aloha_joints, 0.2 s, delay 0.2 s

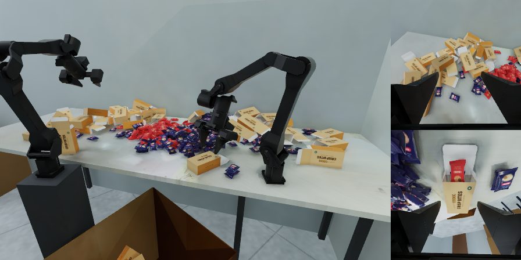R joints 53 79 49 -56 -21 104, 89 -179 75, -25 27 -93, -77 -64 2, 73. L joints 0 70 73 -45 0 -1, 350 399 271, 74 -1 -67, 0 -100 2, 86. Camera -599 -159 405, 94 4 -35, 5 -100 0
[0.001, 1.228, 1.274, -0.781, 0.007, -0.011, 1.00, 0.924, 1.387, 0.857, -0.970, -0.362, 1.813, 0.85]

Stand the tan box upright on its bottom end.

[0.001, 1.228, 1.274, -0.781, 0.007, -0.011, 1.00, 0.943, 1.410, 0.829, -0.920, -0.364, 1.843, 0.91]
